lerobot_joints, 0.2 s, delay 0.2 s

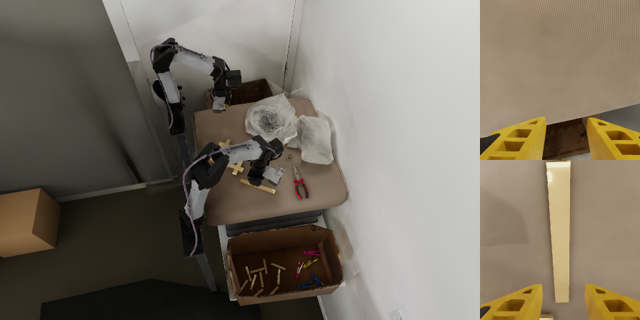R joints 25 110 82 -63 0 59, 317 -162 62, -2 0 -100, -55 -83 1, 31. L joints -6 85 56 -61 1 100, 238 288 71, -2 0 -100, -96 27 2, 32. Camera 107 -809 1262, 11 53 -84, 98 -21 0
{"right_j1.pos": 24.8, "right_j2.pos": 110.2, "right_j3.pos": 81.8, "right_j4.pos": -63.0, "right_j5.pos": 0.3, "right_j6.pos": 58.6, "right_grip.pos": 33, "left_j1.pos": -5.6, "left_j2.pos": 85.5, "left_j3.pos": 55.7, "left_j4.pos": -61.3, "left_j5.pos": 0.6, "left_j6.pos": 100.3, "left_grip.pos": 34}

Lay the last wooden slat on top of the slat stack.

{"right_j1.pos": 25.4, "right_j2.pos": 110.2, "right_j3.pos": 81.8, "right_j4.pos": -62.9, "right_j5.pos": 0.3, "right_j6.pos": 58.5, "right_grip.pos": 33, "left_j1.pos": -5.6, "left_j2.pos": 85.5, "left_j3.pos": 55.7, "left_j4.pos": -61.3, "left_j5.pos": 0.6, "left_j6.pos": 100.3, "left_grip.pos": 34}
